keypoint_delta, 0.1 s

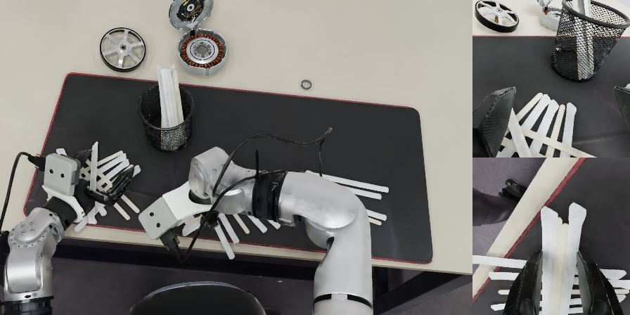R -9 845 281, -9 99 -6, -55 0 84, 29. L -162 797 350, 50 26 83, 86 -22 -45, 82. Camera 861, 5 91 42, 100 -6 0

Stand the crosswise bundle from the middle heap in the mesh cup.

R500500500498500505504500496 L500500500
